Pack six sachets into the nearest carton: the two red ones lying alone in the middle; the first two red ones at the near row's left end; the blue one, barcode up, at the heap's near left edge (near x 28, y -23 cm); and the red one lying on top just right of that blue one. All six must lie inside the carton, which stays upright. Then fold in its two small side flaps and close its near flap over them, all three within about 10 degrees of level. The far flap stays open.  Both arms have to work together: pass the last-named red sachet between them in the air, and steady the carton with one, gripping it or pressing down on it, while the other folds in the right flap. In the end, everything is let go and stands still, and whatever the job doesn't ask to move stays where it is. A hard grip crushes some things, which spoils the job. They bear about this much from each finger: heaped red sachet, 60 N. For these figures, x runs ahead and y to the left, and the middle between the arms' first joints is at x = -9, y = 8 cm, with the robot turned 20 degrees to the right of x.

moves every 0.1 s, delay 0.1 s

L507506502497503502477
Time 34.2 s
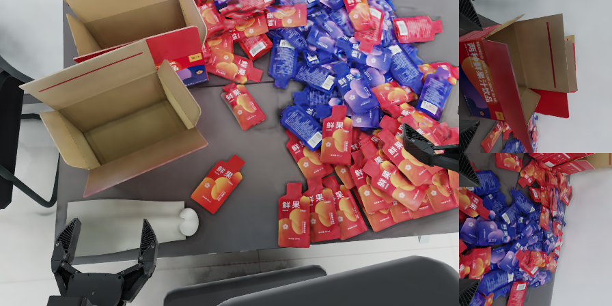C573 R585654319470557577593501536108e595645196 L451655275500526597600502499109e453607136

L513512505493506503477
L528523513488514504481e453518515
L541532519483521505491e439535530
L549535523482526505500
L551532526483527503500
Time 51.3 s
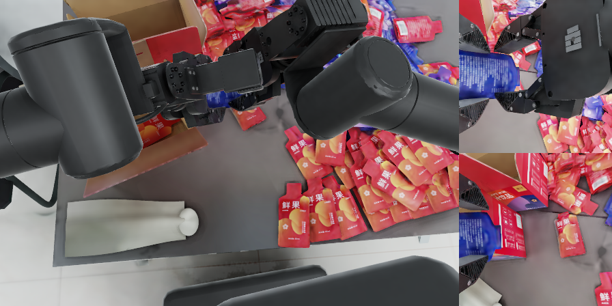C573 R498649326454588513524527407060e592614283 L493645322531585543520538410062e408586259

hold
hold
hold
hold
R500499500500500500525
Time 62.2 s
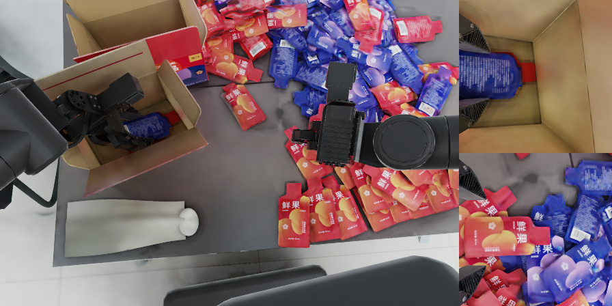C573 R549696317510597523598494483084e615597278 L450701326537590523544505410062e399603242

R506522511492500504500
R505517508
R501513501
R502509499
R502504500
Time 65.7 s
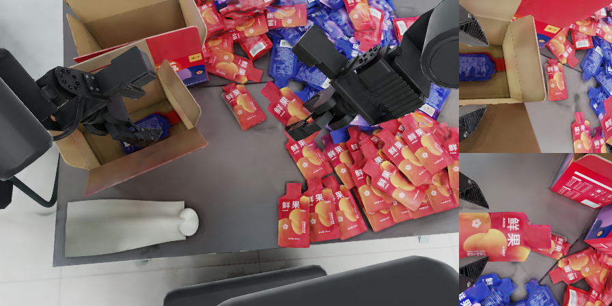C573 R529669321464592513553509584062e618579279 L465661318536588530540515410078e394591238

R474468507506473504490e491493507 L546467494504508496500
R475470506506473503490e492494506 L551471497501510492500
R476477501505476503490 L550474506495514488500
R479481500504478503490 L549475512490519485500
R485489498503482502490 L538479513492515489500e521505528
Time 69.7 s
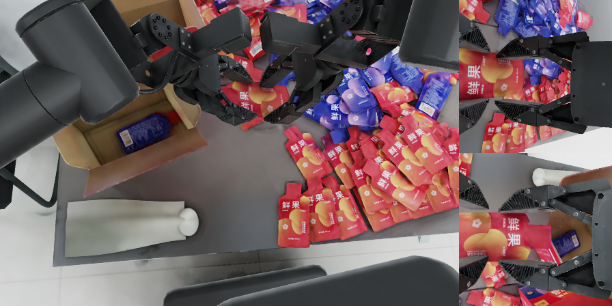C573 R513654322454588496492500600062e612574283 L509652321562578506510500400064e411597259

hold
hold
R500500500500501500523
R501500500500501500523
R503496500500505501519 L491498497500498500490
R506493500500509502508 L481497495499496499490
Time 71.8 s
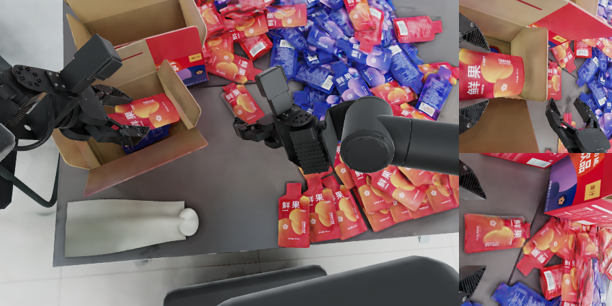C573 R512693336468576556587501549084e608614274 L457658315542586529554502416064e390593230

R500502498 L499500502
R501502498 L499499502
R500502498 L499499502
R500502498 L499499502
hold
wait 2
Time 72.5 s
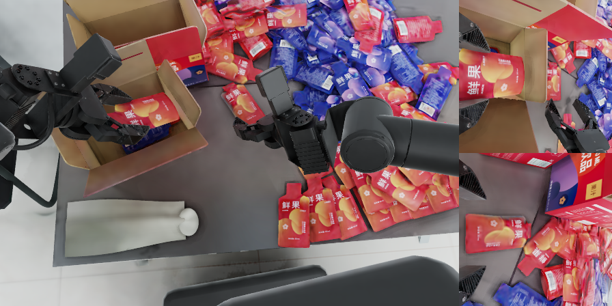C573 R512693335468577556587501549084e607615274 L457658316542586529554502416064e391594230

hold
L494510502
L488519504
R499504501 L483537504497500500490
R497509503 L480549506496501501490
R495516505501499500500 L485551505496500500490
R494521507 L491546505497500500490
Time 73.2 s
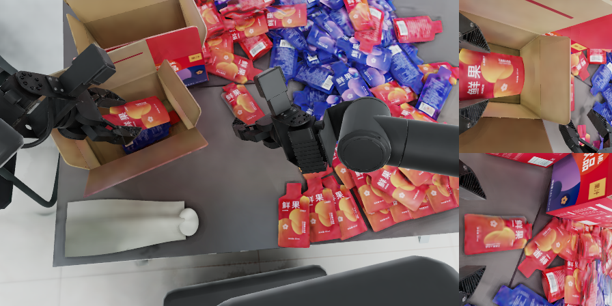C573 R510696337468576556587501549084e606616274 L449674321541587528553502415064e392598230

R496522506 L495541506
R496518506 L497538505
R497513505 L499532504
R497510504 L500527503e509517504
R498506502 L501518502e507514503
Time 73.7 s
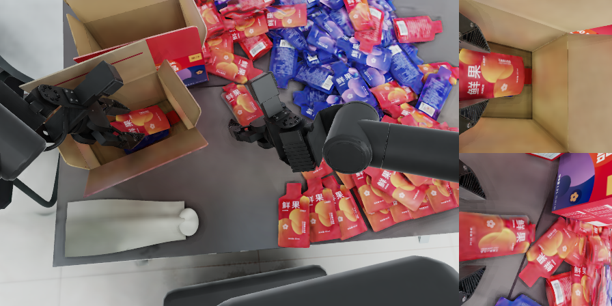C573 R508705339468576556587501550084e601619275 L447691325540588527553501415064e395604234

R499504501 L501512500
R500502501 L500505499
L500503498
L500502498
L500502498
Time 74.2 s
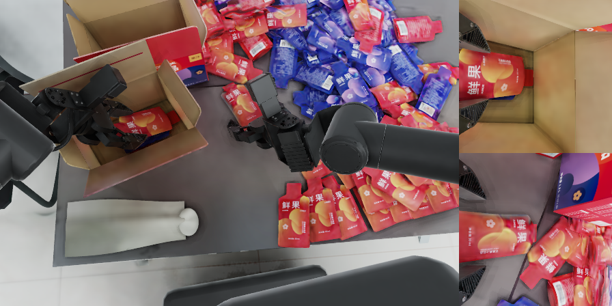C573 R508706340468576556587501550084e600620275 L447694325541587526553501415064e397607234

L500502498
L500502498
L500502498
L500502498
L500501498
hold
R500500500500499500468 L500501499499500500516
R500500500500499500468 L500501499499500500516
R501500501500500499475 L501499501500500500513
R501499501500500499490 L500498502500500500505
R500500501500500500492 L500498502
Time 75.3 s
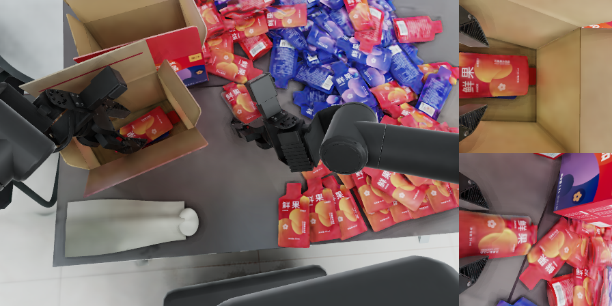C573 R508706340468577556587500550061e600620275 L447695324541588525553500415078e397607234

R500500500500500500492 L500498502
R500500500500500500492
hold
R500488501499499500490 L498495500500499500500
R500477502499498499490 L497490499500497500500
R499452504500493497490 L493480498501493500500
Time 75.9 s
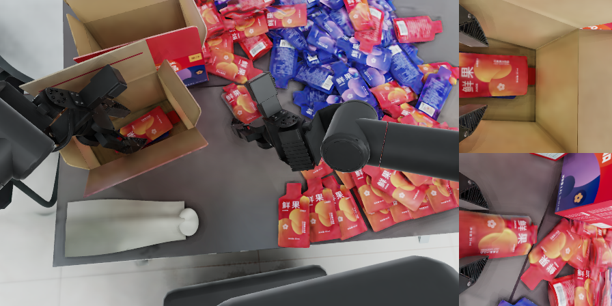C573 R509702339468578554586500551061e602616277 L447693324540588525555499416078e396606233

R498436503499487496490 L491472496501491500500
R495424504500482495490 L490469494502489499500
R494422502500480493490e501462517 L490469492502488499500
R488423498502479491490e491465518 L489467487501486500500
R483424495504479491490 L489463485502484500500
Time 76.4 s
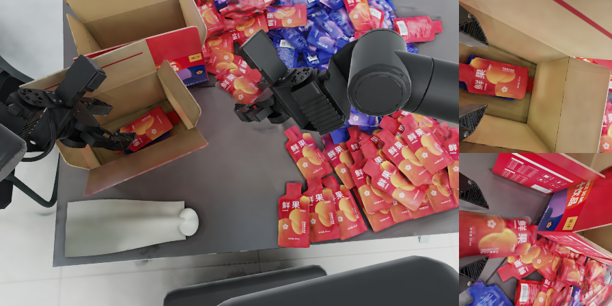C573 R507671336464585540565492576061e602599284 L442678320535587535572500430078e391600225

R474434491506477492490 L489463482504482499500
R470442491507477492490 L488465478504479499500
R455462489508474493490 L488469471504476499500e488474459
R442477490509470494490 L489470467506474498500e489457453
R442503489506472496490 L482477480502473497500
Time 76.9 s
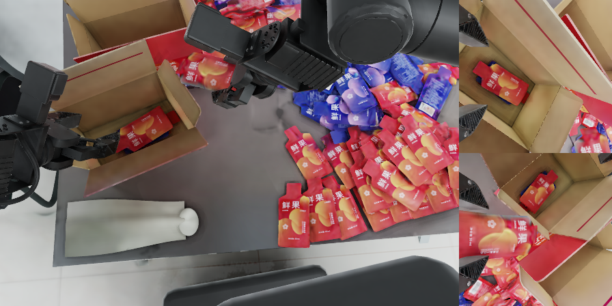C573 R488648330459586531522476595061e589584293 L437658309519581555594501466078e386590212

R446518494505475498490 L473483495497473497500
R456532496503478498490 L473485506496471498500
R461537497502480498490 L473488507495468500500
R469540501501484498490e475516500 L481499503496468500500
R474540501500486498490e476521498 L484508500497468500500
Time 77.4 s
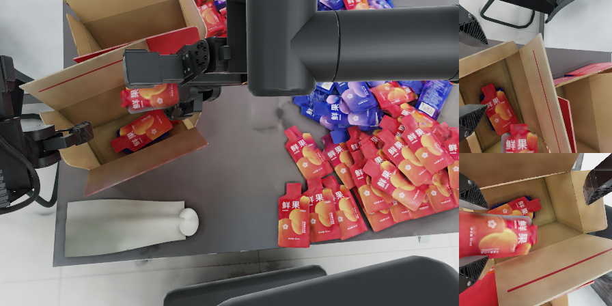C573 R463663329450585518481470593061e571585295 L422653310486585551596499528078e386590209

R477544500500488499490 L489530500496474499500
R480547501500489498490 L492546506497480499500
R485545501500490498490 L494550508498487500500e514544512
R488541502501492498490 L498546508498493499500e514537509
R494532501500495498490 L498535506498496499500
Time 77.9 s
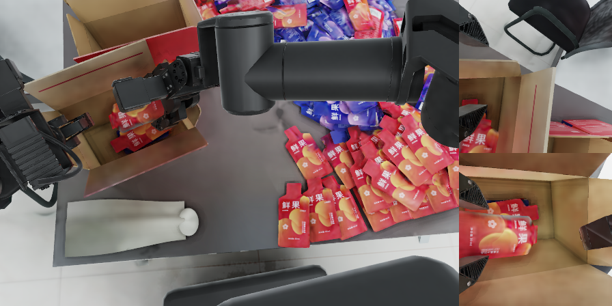C573 R454681330450586510465469588061e562593293 L419671314474586543585500552078e390603214

R496523500500497499490e490519493 L498526506
R497513501500498499490e495516495 L499517504
R497509497 L499511501
R497503498 L499505500
R498501499 L500503499
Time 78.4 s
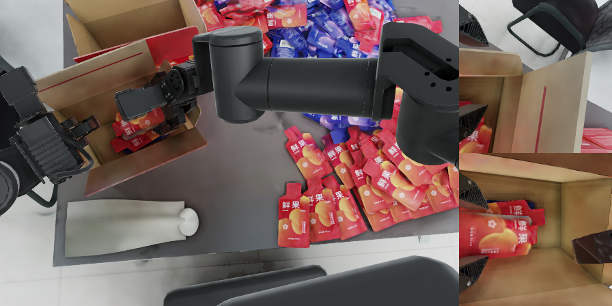C573 R453688331451587509462470587061e558599291 L418678316473587542584500554078e392609216

L501502499
L501502499
hold
hold
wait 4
R500500500500499500517 L500500500500500500460
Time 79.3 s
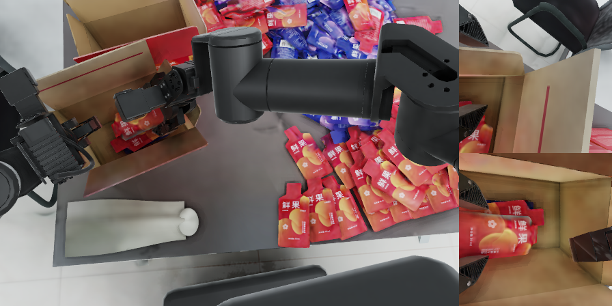C573 R453688330451587509461470587061e558599291 L418679316473587542584500554078e392610216

R501499500500499500517 L500500500500500500460
R502495500500502500514 L500500500500500500460
R503490499500505500506 L500500500500500500460
R505478498498509501500 L500500500500500500461
R507469496497512501500 L500500500500500500472
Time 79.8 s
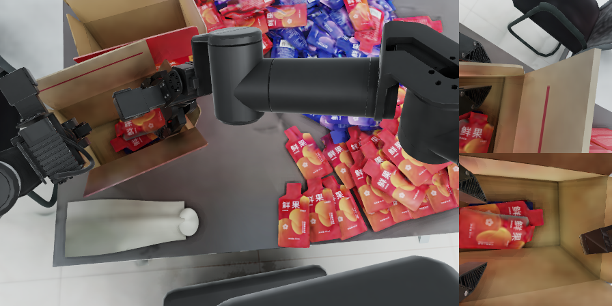C573 R454685329452587511468471590076e560599291 L418679316473587542584500554012e392610216

R510463496497514501500e516497503 L500500500500500500489
R511461494496514502500e516501501
R515459490493517505500
R521457489492520505500
R527457488490521507500 Le498494501
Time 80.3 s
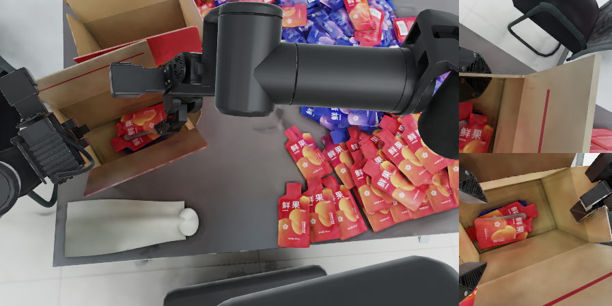C573 R463666326454587517498479598076e568600292 L418679316473587542584500554004e392609216

R530458485489521509500 Le497494501
R533467487489520508500
R530474486489518508500
R528480487490516508500e523513492
R532484491491517506500e531506493
